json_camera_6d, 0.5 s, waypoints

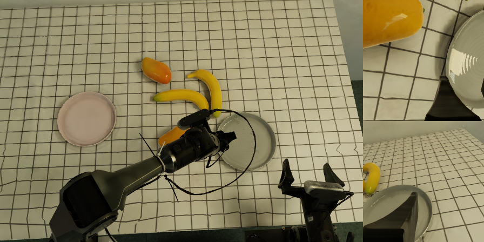R 323 117 829, 4 -80 60, 99 11 8, 100. L 90 69 910, 23 9 97, 91 -37 -18, 37. Camera 972, 0 -33 -94
{"right": {"position": [0.323, 0.117, 0.829], "rotation": [0.132, -0.596, -0.792, 0.990, 0.113, 0.080], "gripper": 0.100}, "left": {"position": [0.090, 0.069, 0.910], "rotation": [-0.340, -0.925, 0.169, 0.912, -0.368, -0.180], "gripper": 0.037}}

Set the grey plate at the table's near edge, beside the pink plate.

{"right": {"position": [0.323, 0.117, 0.829], "rotation": [0.132, -0.596, -0.792, 0.990, 0.113, 0.080], "gripper": 0.100}, "left": {"position": [0.106, 0.080, 0.953], "rotation": [-0.336, -0.927, 0.169, 0.914, -0.364, -0.180], "gripper": 0.037}}
